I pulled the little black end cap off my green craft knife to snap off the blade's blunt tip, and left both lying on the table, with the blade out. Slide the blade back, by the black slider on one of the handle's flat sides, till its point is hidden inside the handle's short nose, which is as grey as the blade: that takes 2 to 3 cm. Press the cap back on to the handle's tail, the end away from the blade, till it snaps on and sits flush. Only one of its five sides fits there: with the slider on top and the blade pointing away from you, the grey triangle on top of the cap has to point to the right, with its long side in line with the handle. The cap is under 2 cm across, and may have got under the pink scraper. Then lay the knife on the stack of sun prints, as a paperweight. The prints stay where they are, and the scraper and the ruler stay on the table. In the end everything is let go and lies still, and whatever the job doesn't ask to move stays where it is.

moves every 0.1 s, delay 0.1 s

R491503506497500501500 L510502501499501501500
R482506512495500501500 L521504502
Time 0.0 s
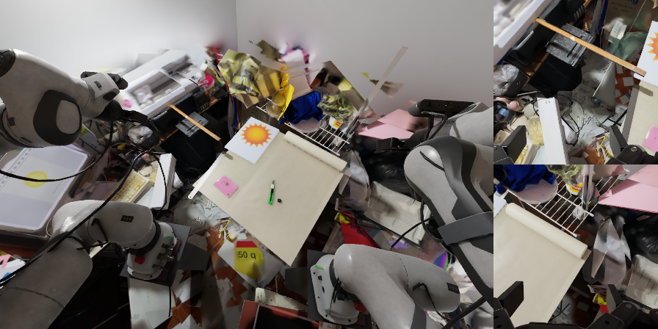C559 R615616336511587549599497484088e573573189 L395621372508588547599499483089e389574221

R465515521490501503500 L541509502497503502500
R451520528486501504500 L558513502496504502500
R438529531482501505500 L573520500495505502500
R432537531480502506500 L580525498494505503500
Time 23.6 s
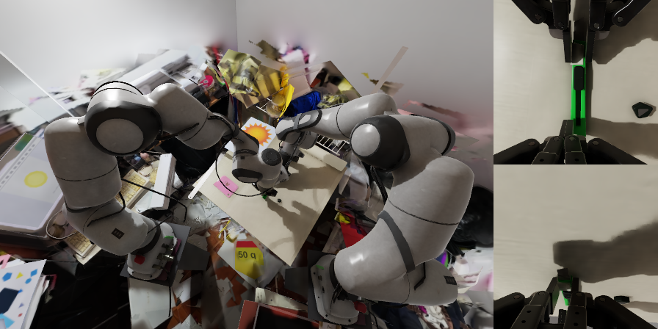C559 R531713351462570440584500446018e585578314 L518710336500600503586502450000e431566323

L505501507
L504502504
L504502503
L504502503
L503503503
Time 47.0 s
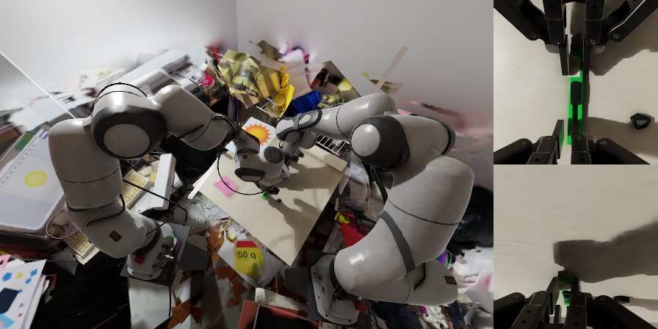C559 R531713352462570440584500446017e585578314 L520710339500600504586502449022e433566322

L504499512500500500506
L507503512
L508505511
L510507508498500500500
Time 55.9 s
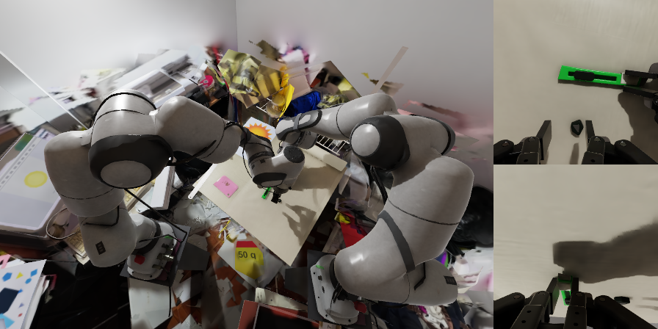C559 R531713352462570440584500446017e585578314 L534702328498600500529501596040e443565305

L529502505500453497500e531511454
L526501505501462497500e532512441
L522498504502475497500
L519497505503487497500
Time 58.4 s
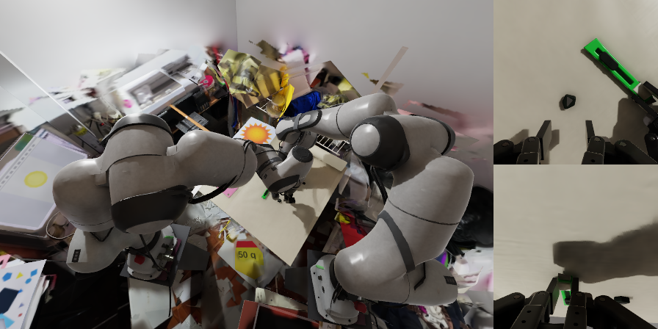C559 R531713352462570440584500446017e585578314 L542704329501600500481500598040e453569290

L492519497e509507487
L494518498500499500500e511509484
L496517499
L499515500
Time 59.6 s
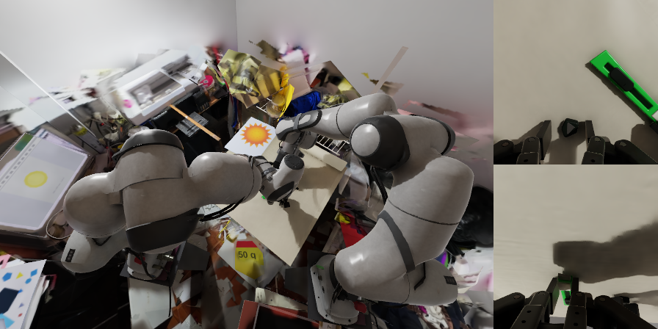C559 R531713352462570440584500446017e585578314 L538715328501600498480502598040e458574283

L505501502
L505500500
L505499500
L505498501
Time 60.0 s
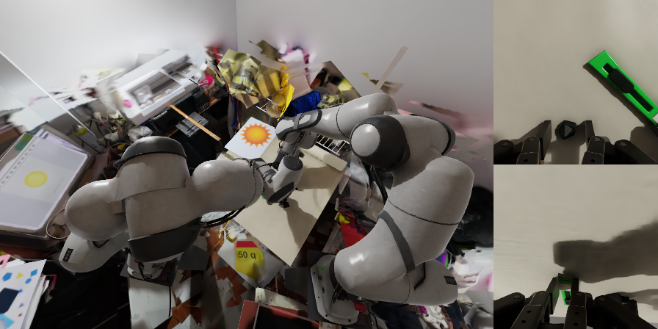C559 R531713352462570440584500446017e585578314 L538715328502600499480501598040e459575281

L505498501
L504498500
L502499499
hold
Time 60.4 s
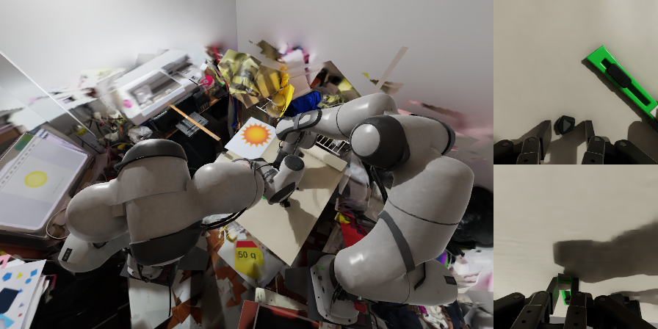C559 R531713352462570440584500446017e585578314 L539715329501600500481500598040e459576280

hold
hold
hold
hold
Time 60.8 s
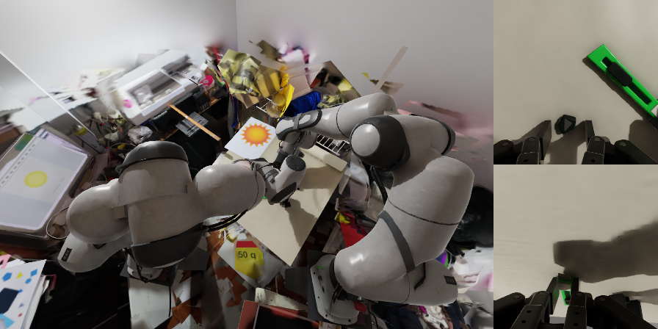C559 R531713352462570440584500446017e585578314 L539715329501600500481500598040e460576279

hold
L500500499500499500460
L500500499500499500460
L500500499500499500463
L500500499500499500473
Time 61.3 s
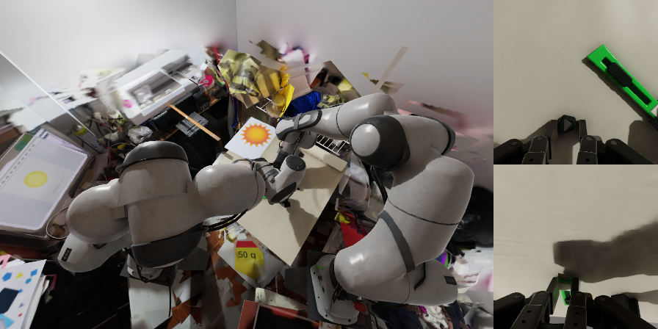C559 R531713352462570440584500446017e585578314 L539715329501600500481500598018e460576279

L500500499500499500482
L500500499500499500483
L499500499500499500483
hold
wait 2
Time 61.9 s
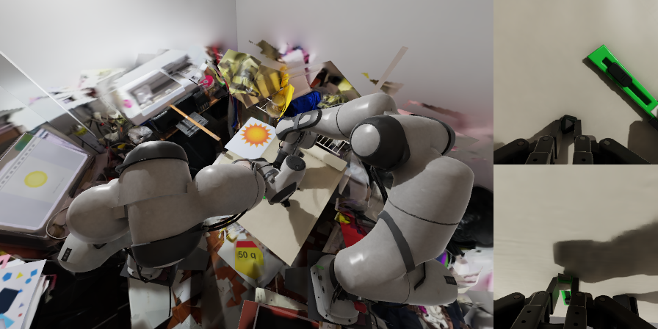C559 R531713352462570440584500446017e585578314 L539715329501600500480500598018e460576279

hold
L494495491
L488491483
L478486474500514500490
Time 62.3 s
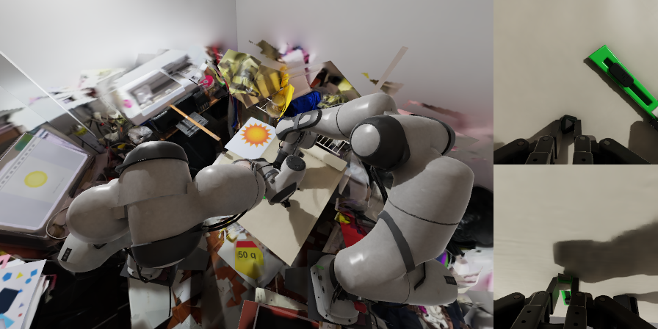C559 R531713352462570440584500446017e585578314 L539715327500600500479500598018e459575278

L469481469500527500490
L463478472500544499490e464463498
L459477476500556498490e460461505
L458480484500563498490
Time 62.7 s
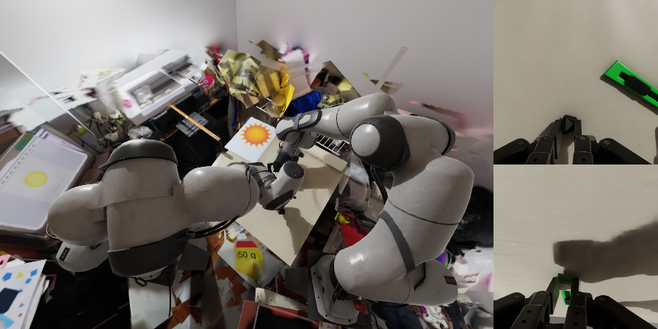C559 R531713352462570440584500446017e585578314 L533713319498600499506501600017e454571277

L458483489500566498490
L461487494499567497490
L464490499499568497490
L468492505499568497490
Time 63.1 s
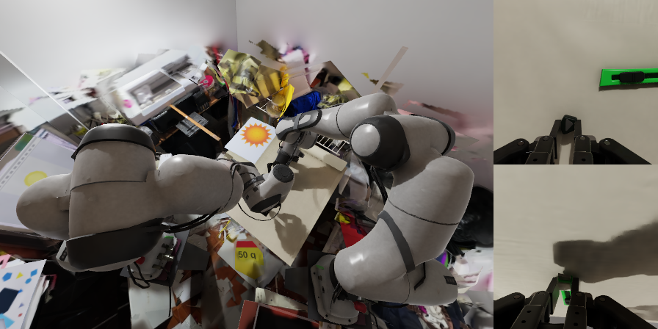C559 R531713352462570440584500446017e585578314 L521710316497600500570503571017e446563280

L472494509499568497490
L478496512499568497490
L483498514499568496490
L489499514499565496490
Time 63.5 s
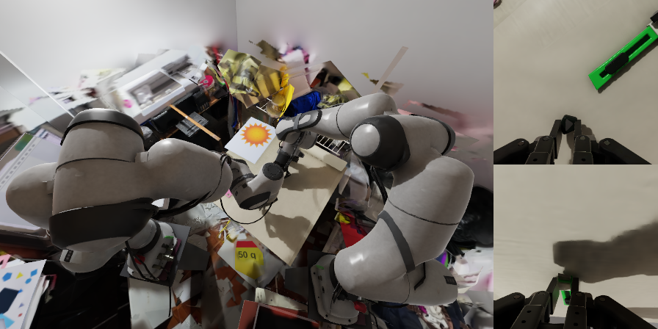C559 R531713351462570440584500446017e585578314 L513711319496600499599504512017e442560285

L493500514499562496490
L498499512500552497490
L501498510500543497490
L504500509501528497490e496499514
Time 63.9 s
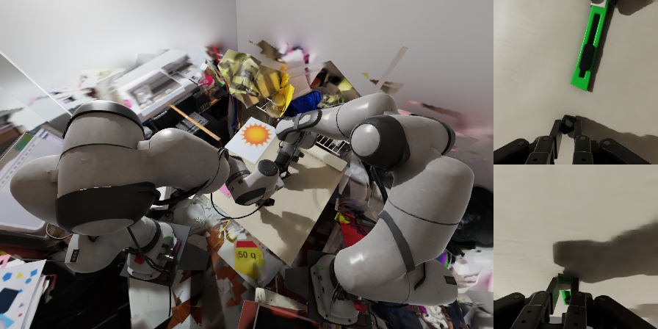C559 R531713351462570440584500446017e585578314 L511712322497600499594503465017e442560289

L506503508501517497490
L506504509501510497490
L506505509501506497490
L506504507501505497490
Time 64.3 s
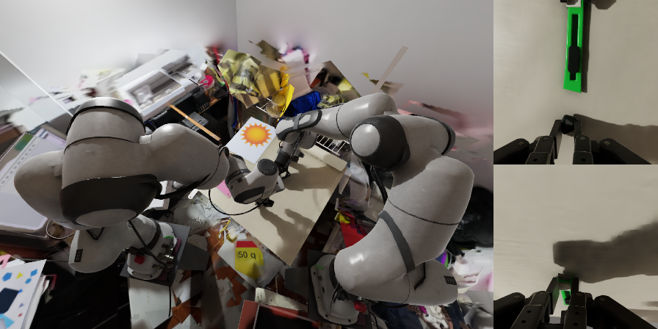C559 R531713351462570440584500446017e585578314 L511713323497600499587502450017e442560292

L506503506501504498490
L506502505501504498490
L507501505501504498490
L507501505501504498490
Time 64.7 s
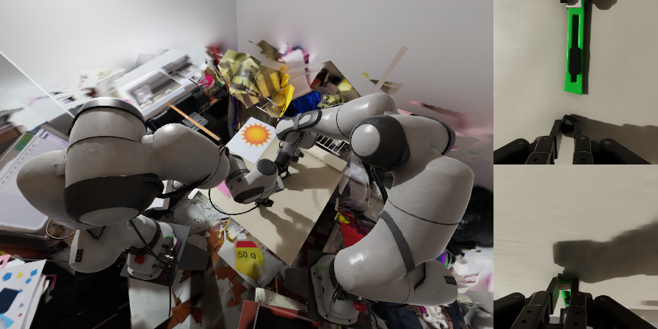C559 R531713351462570440584500446017e585578314 L511713323498600499586501450017e442561292

L505501505501503498490
L503501504
L501501502
hold
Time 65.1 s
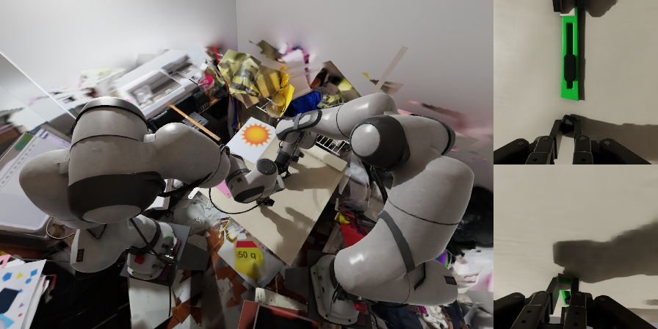C559 R531713351462570440584500446017e585578314 L513714325499600500585500447018e442561293

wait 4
L502500502
L504501503
L504502505
L504503506
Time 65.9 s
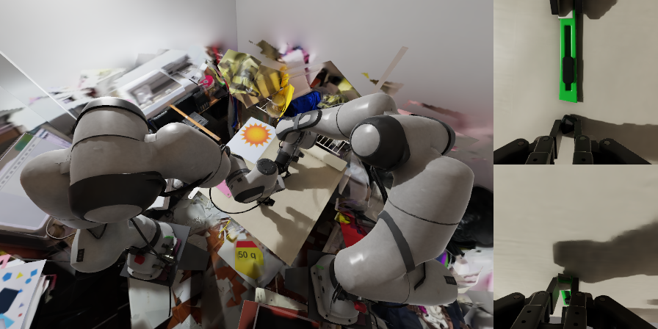C559 R531713351462570440584500446017e585578314 L514714325500600500585500447018e443561293

L503503505
L502503505
L502502504
L502501503
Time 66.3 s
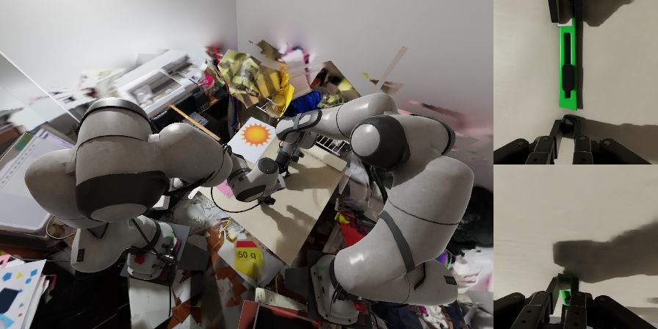C559 R531713351462570440584500446017e585578314 L514714327500600500585500447018e444562294

L501501502
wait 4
R496500496 L503499505
R494500491 L505499509
R487500480 L512499520
